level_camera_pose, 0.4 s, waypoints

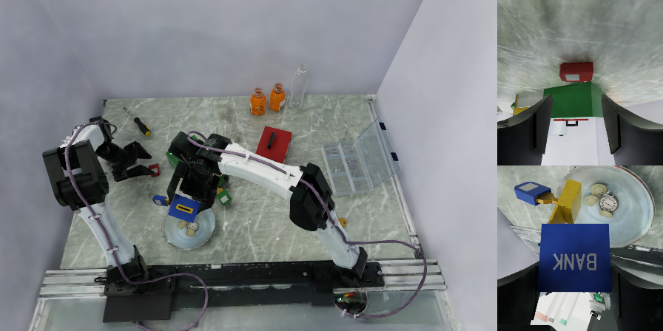R -178 794 352, -40 92 -5, 90 38 -19, 74. L -351 902 550, 33 94 10, -29 0 96, 62. Camera 952, 0 85 52, 100 0 0
R456698338460592495590538481074 L412725387533594510471500596062

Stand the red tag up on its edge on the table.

R455698338460592495590538481033 L413735388534593511471499596062
